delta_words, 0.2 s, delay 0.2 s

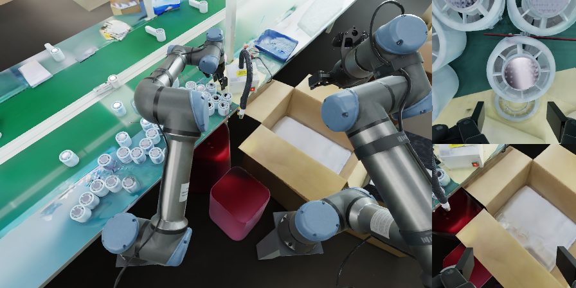R 351 548 540, -3 90 45, 100 0 6, 87. L 15 915 917, 7 100 4, -54 0 84, 69. Camera 954, 0 86 51, 100 0 0

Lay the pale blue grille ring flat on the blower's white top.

R open 1 L down 4 away 1 tipaway 0 close 1
